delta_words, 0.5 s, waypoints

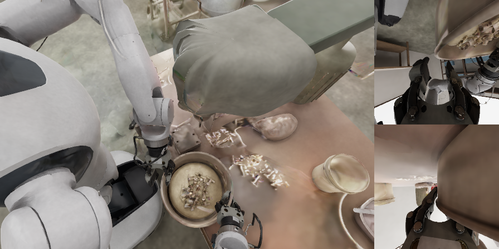R 143 707 59, 16 70 70, -95 -9 31, 7. L -85 654 103, 2 76 -65, 99 -10 -9, 35. Camera 771, 0 90 43, 100 0 0

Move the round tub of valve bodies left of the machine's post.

R right 0 tipaway 0 close 7 L right 3 down 19 away 7 cw 6 close 1
